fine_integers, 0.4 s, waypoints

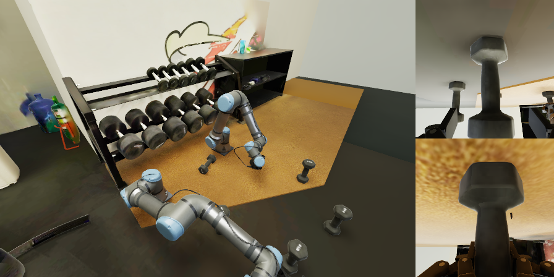R -325 -443 60, 44 -75 -50, 87 50 1, 40. L -873 243 104, 9 -86 -50, 99 10 1, 88. Camera -804 730 1029, 56 -62 -55, -74 -67 0
-32471,-44268,5960,10811,18657,-6183,3983,-87250,24309,10372,14903,16400,-8512,8757

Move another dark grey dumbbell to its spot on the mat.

-32571,-44291,5954,10796,18711,-6194,661,-87249,24307,10371,14915,16399,-8494,8740
